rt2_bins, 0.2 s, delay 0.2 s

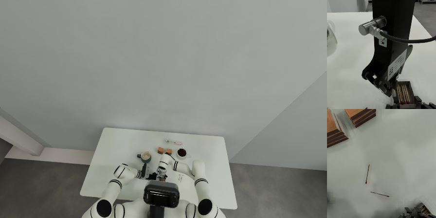R 278 -41 39, 1 2 -100, -68 -73 -2, 10. L 251 -17 16, -6 -78 -62, -100 8 1, 31. Camera -43 -13 1319, 62 -3 -79, -1 -100 3

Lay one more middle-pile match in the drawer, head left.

0 137 131 128 126 125 202 209 128 128 128 128 128 128 132
